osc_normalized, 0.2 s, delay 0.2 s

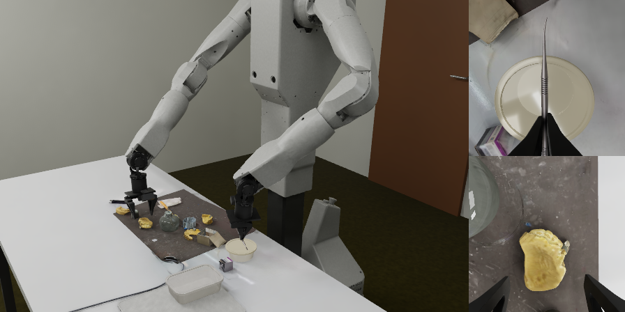R 638 -82 46, 2 16 -99, 100 -9 0, 65. L 455 312 77, -5 -16 -99, -94 35 -1, 4. Base. Head 0 57. Camera 1299 1518 901, -53 -78 -34, -83 56 0

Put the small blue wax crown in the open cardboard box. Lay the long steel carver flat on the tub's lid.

[-0.007, 0.002, -0.023, 0.004, 0.002, 0.000, -0.46, 0.004, -0.003, -0.019, -0.004, -0.001, 0.002, 1.00, 0.000, 0.000, 0.000, 0.000, 0.000]
